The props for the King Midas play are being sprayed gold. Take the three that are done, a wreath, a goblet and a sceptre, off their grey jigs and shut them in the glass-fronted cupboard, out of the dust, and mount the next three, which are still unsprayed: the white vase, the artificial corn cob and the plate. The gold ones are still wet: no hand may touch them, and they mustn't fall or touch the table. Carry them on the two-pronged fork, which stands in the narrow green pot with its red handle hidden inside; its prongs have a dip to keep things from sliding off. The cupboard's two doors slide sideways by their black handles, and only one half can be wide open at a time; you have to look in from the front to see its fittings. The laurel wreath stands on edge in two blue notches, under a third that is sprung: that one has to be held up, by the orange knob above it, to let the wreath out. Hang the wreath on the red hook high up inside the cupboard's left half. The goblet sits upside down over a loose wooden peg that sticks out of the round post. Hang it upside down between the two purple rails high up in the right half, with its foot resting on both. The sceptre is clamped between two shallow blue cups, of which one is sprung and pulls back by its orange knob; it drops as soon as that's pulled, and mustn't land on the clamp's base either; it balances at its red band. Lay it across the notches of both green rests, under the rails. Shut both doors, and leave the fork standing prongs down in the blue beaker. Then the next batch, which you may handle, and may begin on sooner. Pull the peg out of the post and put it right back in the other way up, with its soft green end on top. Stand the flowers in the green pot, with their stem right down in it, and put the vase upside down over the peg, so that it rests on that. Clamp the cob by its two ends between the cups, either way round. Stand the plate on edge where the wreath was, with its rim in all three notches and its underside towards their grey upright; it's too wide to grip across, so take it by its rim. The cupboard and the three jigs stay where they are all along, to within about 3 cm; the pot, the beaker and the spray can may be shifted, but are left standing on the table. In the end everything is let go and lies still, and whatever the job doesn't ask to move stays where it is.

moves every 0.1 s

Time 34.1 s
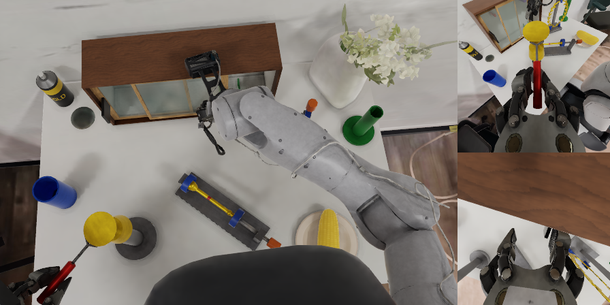C573 R487710341473587543591508540070e568666272 L423681247557542571578500437016e415630132

R474499493500494500500 L500489498503499498490
R469500493500492500500 L501485496504498497490
R475499494500493500500 L499489498503498498490
R474499494500493501500 L500489498503498497490
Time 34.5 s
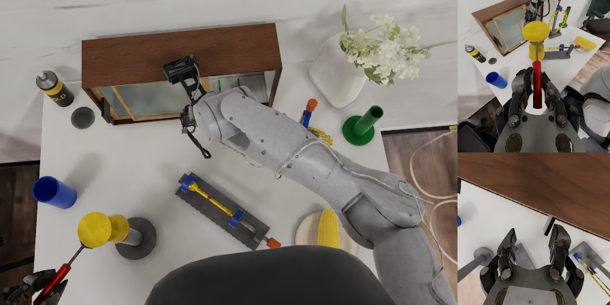C573 R478710339470587540588508547070e562665273 L423677246557538573579500439016e418630131

R469500494500492500500 L500484497505498496490
R475500493500494500500 L500488497504498498490
R494490492 L495494508498500501490
R509481491 L490493520495500503490
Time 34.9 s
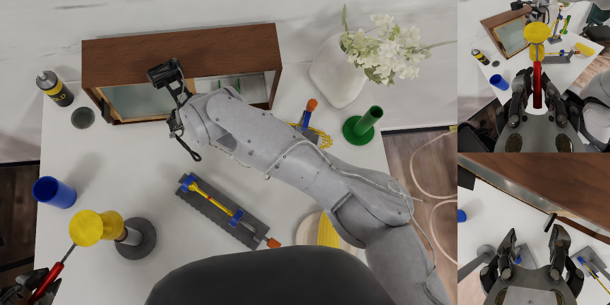C573 R471708336468587538584508553070e558663273 L422672248556534576581499441016e417628132

R513474491 L488494525494500505490
R515474492 L487495525494500505490e470501515
R509483496 L487498527495498504490e474512515
R504493500e509490505 L486497530497496503490
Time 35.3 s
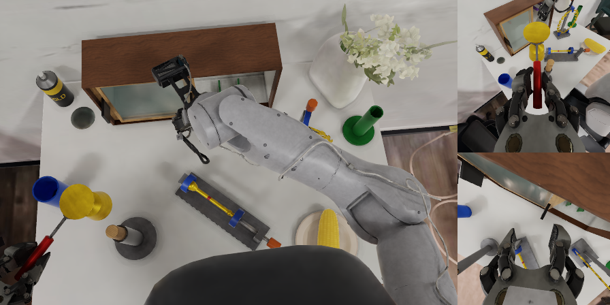C573 R475700333467586538584508554070e563661274 L417671257552543574582499443016e406625137

Re506490504 L487502528497495502490
R503499503 L488505524497494502490e483517513
R502500501 L490506520498495502490e490526509
L496500513
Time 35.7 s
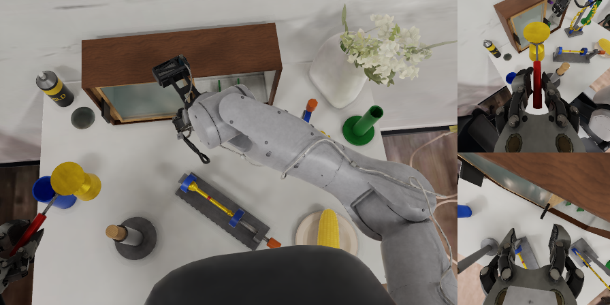C573 R475700333467587538584508553070e565659275 L411673267544548576586500449016e398631143

L497500510500497500490
Re503494503 L495502510499496500490e497519505
Re503493503 L496503510499497500490e498525506
R502499502 L496500510
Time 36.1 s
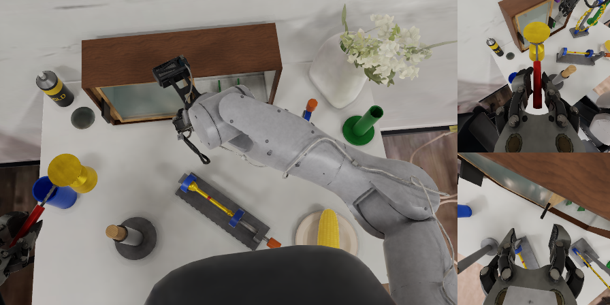C573 R475700333467587538584508553070e565657276 L409674271541549577588500453016e397637145

L497500508500498500490
L498501506e499513504
L498501505499499500490e500515503
L498499506500498500490
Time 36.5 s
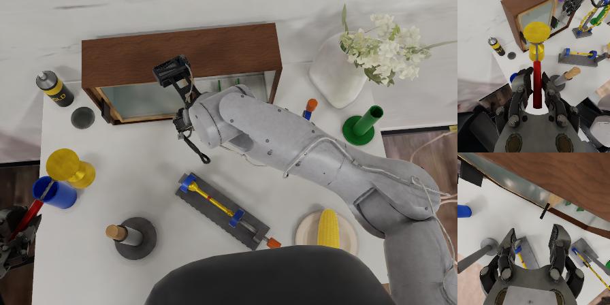C573 R475700333467587538584508553070e566657276 L408675273539550577589500455016e396641146

L497500505
Re502494502 L499501503
Re502494502 L499501502
hold
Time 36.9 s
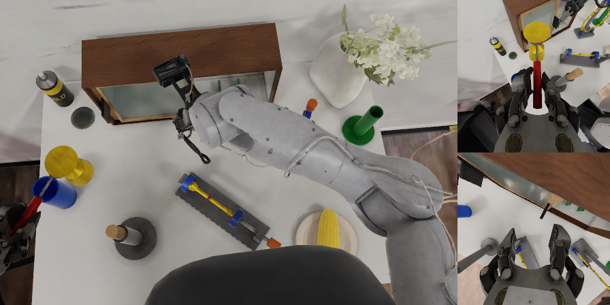C573 R475700333467586538584508553070e566656277 L408675275538550578590500456016e395642147

hold
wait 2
Le505514500
Le510529501
L501498501e513536503
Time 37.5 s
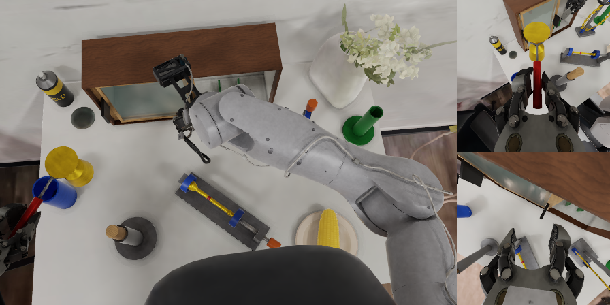C573 R475700333467586538584508553070e566656277 L407676274538551577590500456016e397648148

L501497501e513536505
L501497501e514535507
L501497501e515534509
L501497501e515533511
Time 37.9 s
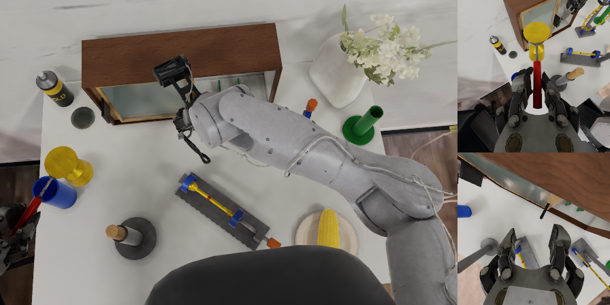C573 R475700333467586538584508553070e566656277 L407676274538551577590500456016e402660151

L501497501e511523508
L501497501
hold
hold
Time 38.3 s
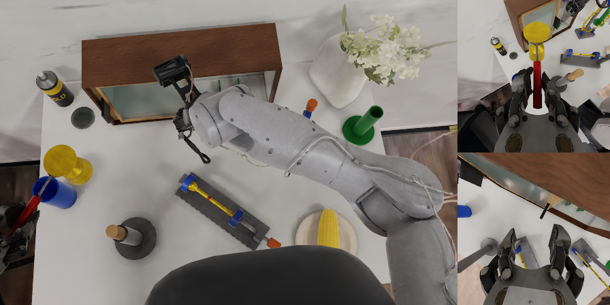C573 R475700333467586538584508553070e567656277 L407675275538550578590500456016e404666153

hold
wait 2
R511502490497498500485 L510503505500503500490
R523505481495496499485 L520507511500506500490
R530507478495496498489 L524508514500508500490
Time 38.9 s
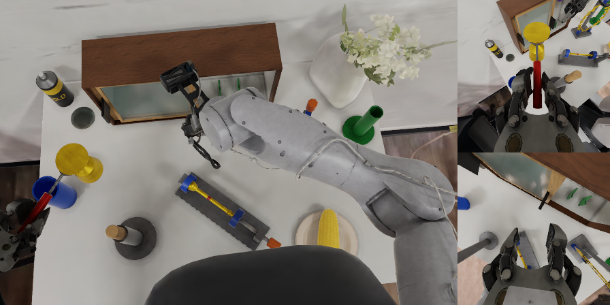C573 R479701329467588534583510555057e571656276 L411676277541550576588500453016e403666155

R521505486497497499500 L515505509500505500490
R520504485496497499500 L515505509500505500490
R525505480495496499500e526495496 L519506512500507500490
R530506478495495498500e531493494 L523507514500509500490
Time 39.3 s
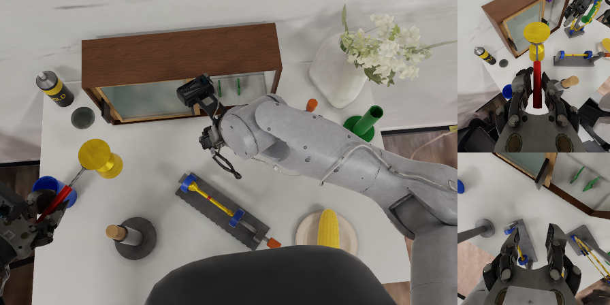C573 R489703321466591526579513560055e581656274 L420679281549550571582500443016e398667160

R522505488497497498500 L515505509500506500490
R521504486497497499500 L516506508500505500490
R525505480495496499500 L519507511500505500490e487495513
R531507477494496498500e529493491 L523507513500506500490e484494517
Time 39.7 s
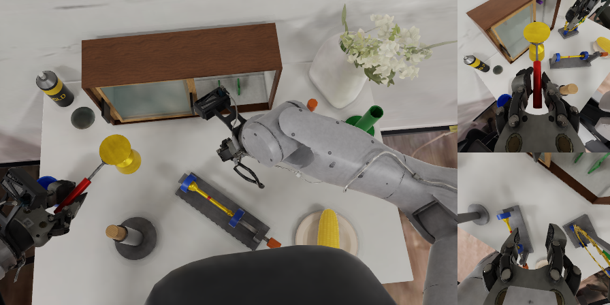C573 R498705313467593518576515563055e590655271 L427681285555550567578500437016e394666166

R520505486497497498500e520489495 L515506508500504501490
R521504487497497498500 L516505508500503500490
R525504481496496499500 L520506510
R531507478495496498500 L524507512500503500490
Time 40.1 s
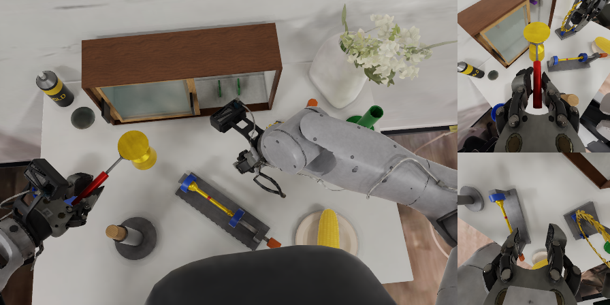C573 R508707306468594511573517566055e599653268 L435684289557550565575499434016e391666171

R521505485496497499500 L517504507
R520504486496497499500e518489492 L516503508500500500490
R525505481495496499500e521487489 L520505510
R532506479495495497500 L527505510501499500490
